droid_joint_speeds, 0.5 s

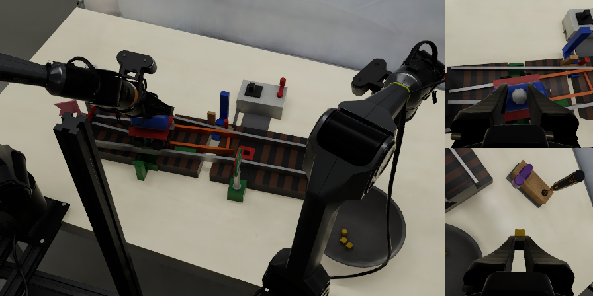R joints -19 101 -79 15 56 -85, 406 -347 191, 35 10 -93, 85 -45 27, 12. L joints -48 82 -42 47 40 -83, 284 148 144, 62 6 -78, 9 -100 0, 27. Camera -360 -317 960, 57 25 -78, 40 -92 0

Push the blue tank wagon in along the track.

[0.00, 0.00, 0.00, 0.00, 0.00, 0.00, 1.00, 0.33, -0.29, 0.21, -0.19, -0.08, 0.37, 0.74]
